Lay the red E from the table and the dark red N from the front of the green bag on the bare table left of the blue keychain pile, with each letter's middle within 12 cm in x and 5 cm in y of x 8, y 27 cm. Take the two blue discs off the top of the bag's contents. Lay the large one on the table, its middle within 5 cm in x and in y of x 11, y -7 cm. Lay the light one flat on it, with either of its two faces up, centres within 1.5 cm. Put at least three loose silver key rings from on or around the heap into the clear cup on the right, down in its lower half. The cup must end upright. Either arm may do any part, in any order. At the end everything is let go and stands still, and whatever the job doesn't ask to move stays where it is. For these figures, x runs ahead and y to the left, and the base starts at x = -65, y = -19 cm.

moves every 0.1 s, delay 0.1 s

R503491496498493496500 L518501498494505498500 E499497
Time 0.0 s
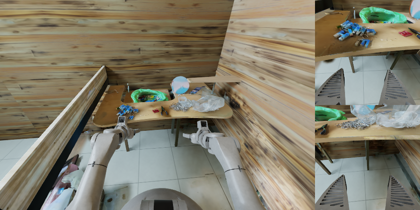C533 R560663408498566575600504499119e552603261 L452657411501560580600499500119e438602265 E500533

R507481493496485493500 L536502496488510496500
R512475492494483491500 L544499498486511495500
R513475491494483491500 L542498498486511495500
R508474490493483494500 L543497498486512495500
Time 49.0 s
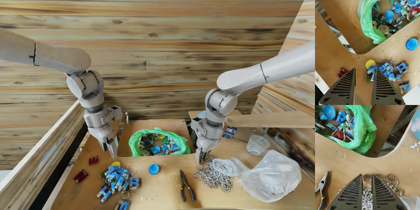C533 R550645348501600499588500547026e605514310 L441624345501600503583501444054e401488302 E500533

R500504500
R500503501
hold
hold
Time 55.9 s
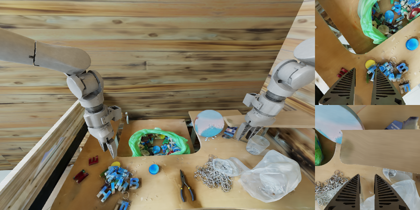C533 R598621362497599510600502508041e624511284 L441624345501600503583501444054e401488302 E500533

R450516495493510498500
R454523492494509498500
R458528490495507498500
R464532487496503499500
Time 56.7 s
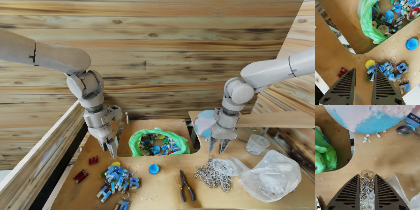C533 R568638357501600499600499491041e612509302 L441624345501600503583501444054e401488302 E500533

R498500500
hold
hold
hold
hold
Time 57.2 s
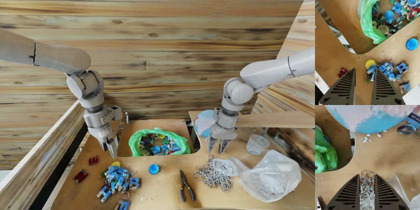C533 R568638357500600499600499492041e612510302 L441624345501600503583501444054e401488302 E500533

hold
R500511499
R500522499
R502522500
R501516501
R501510502
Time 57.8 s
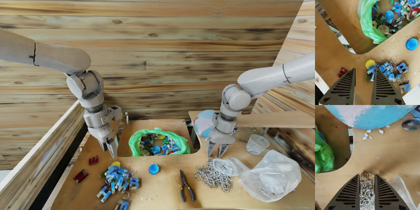C533 R568644356500600498600500491041e612513303 L441624345501600503583501444054e401488302 E500533

R501506502e502509499
R501502503e502507498
R504502500
R504502500
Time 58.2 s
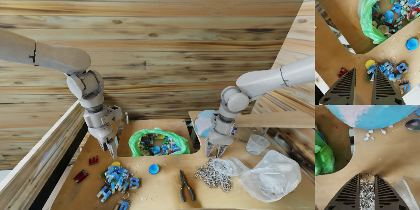C533 R566646357499600499600501491041e612515303 L441624345501600503583501444054e401488302 E500533

R504502500
R504502500
R504502500
R504502500
R504502500
R504501500
R504501500
R504501500500500499474
R504501500500500499474
R504501500500500499490
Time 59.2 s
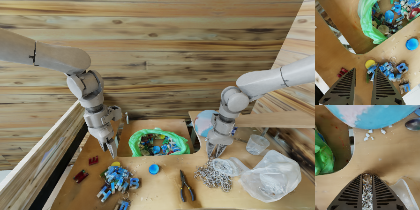C532 R567646356500600499600500491024e612515303 L441624345501600503583501444054e401488302 E500533

R503501500500500499494
R502501500500500499494
R502501500500500499494
R502482500500500499504
R501463499
R497470501
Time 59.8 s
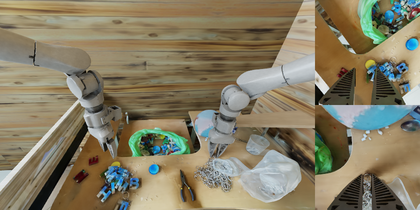C532 R568642356502600499600498491022e612514303 L441624345501600503583501444054e401488302 E500533

R498488502
R498497499
R498498498
R498499498
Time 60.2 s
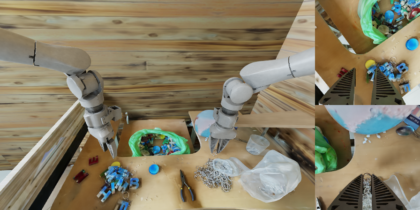C532 R568637357502600499600498491022e613511301 L441624345501600503583501444054e401488302 E500533

R498499499
R499499499
hold
hold
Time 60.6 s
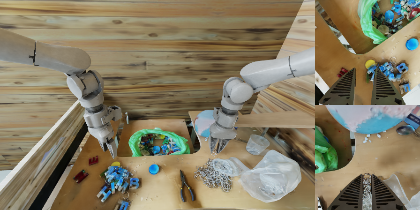C532 R568637357501600499600499491022e614510300 L441624345501600503583501444054e401488302 E500533

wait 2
R513482507503495501500
R526464514506490501500
R538462518509487501500
R544469516510486501500
R548478510509486502500
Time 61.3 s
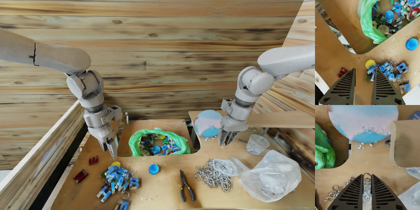C532 R580626361501600507600499507022e619509292 L441624345501600503583501444054e401488302 E500533

R550483507508487502500
R550488506506491502500
R551492505504495502500
R552497504
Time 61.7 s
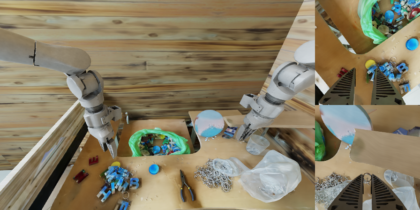C532 R601620363497599517597499524022e626514279 L441624345501600503583501444054e401488302 E500533

R552500503
R553500504
R553501503
R531500503e500494498
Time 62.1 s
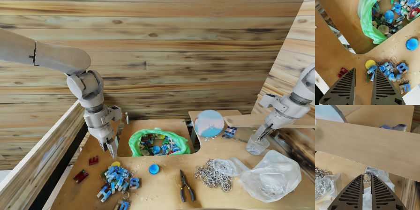C532 R622621363496598517597499525022e628518274 L441624345501600503583501444054e401488302 E500533

R509498504e500493500
R499493508
R499497505
R499498503
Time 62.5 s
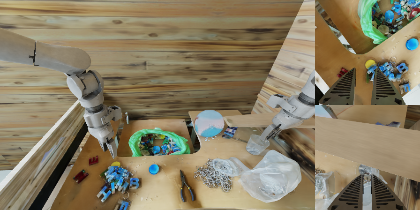C532 R628621364497598517597499524022e628517274 L441624345501600503583501444054e401488302 E500533

hold
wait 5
R500511503
R500521506
R499529505
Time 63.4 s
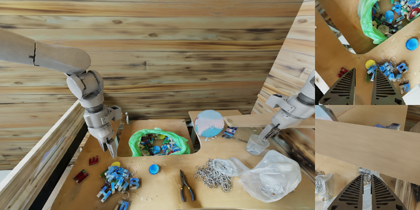C532 R627622365496598518597499525022e628517275 L441624345501600503583501444054e401488302 E500533

R498531505
R499526502
R499519501
R499510501500500500514e498497505
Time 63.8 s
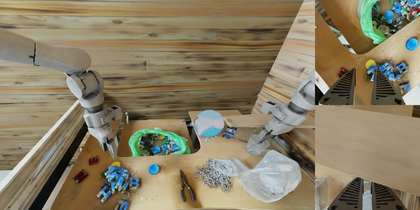C532 R627633367496598518597499525022e627519278 L441624345501600503583501444054e401488302 E500533

R500504500500500500505e499496503
R501498503
R499498503
R499498502
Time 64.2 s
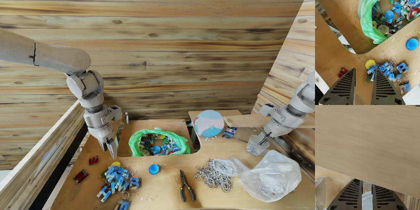C532 R627635367496598517597500525027e627519278 L441624345501600503583501444054e401488302 E500533

R499498502
hold
hold
hold
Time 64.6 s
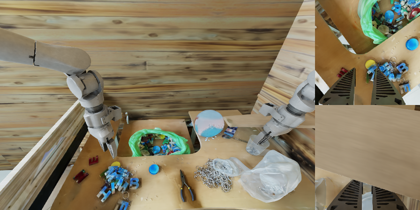C532 R627634367496598518597499525026e627518278 L441624345501600503583501444054e401488302 E500533

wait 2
R501488497
R501475495
R503469494
R503468494
R496473485500500500530
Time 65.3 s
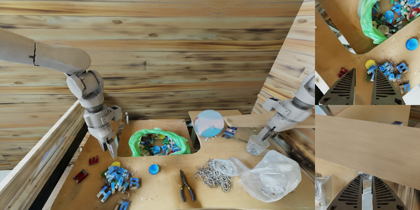C532 R627625366496598518597500524026e628516275 L441624345501600503583501444054e401488302 E500533

R488478476500500500530
R484480473500500499516
R482479474e504506476
R487487484e502502485
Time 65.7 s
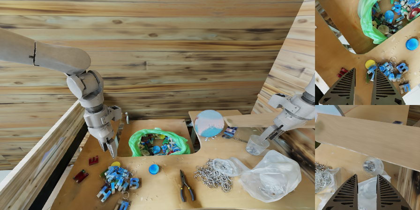C532 R622617356497599517597499524055e629518268 L441624345501600503583501444054e401488302 E500533

R496489502
R501497502
hold
hold
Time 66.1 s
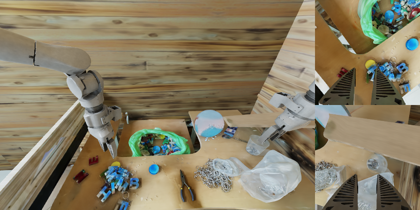C532 R620614354496598518597499524055e630518265 L441624345501600503583501444054e401488302 E500533

hold
hold
hold
hold
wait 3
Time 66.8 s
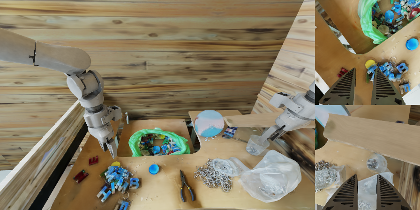C532 R620614354496598518597499524055e630518265 L441624345501600503583501444054e401488302 E500533

hold
hold
hold
hold
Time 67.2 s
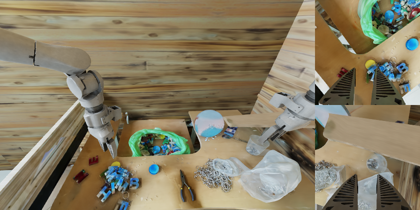C532 R620614354496598518597499524055e630518265 L441624345501600503583501444054e401488302 E500533

hold
hold
hold
hold
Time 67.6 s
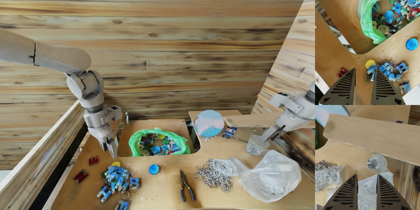C532 R620614354496598518597499524055e630518265 L441624345501600503583501444054e401488302 E500533

done
